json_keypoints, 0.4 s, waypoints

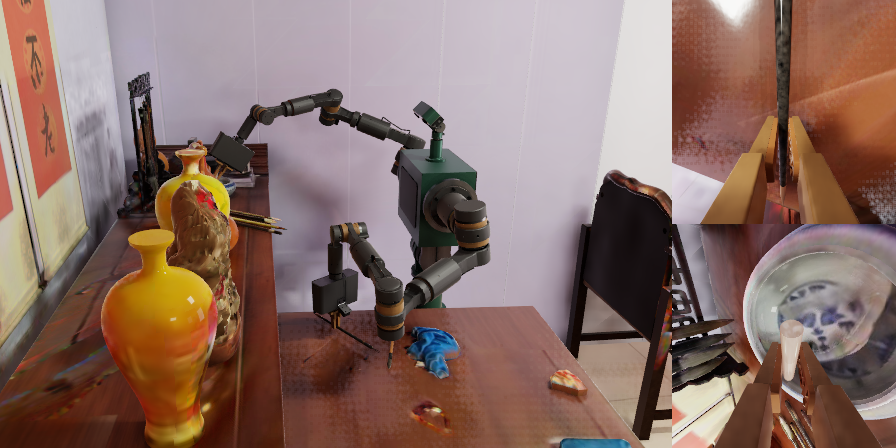R 733 -299 315, 57 15 -81, -78 -21 -59, 9. L 362 331 34, -1 0 -100, 83 56 -1, 6. Camera 523 1836 893, -10 -93 -34, -99 11 0
{"right": {"points": [665.5, -316.9, 412.4, 744.8, -295.7, 323.6, 722.2, -301.7, 306.7]}, "left": {"points": [362.4, 330.9, 153.7, 372.6, 338.1, 33.6, 350.8, 323.4, 33.7]}}

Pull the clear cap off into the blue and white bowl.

{"right": {"points": [666.3, -313.1, 391.1, 742.4, -293.4, 299.9, 726.7, -297.4, 288.1]}, "left": {"points": [361.4, 331.2, 140.6, 369.3, 336.6, 20.5, 352.7, 325.5, 20.6]}}
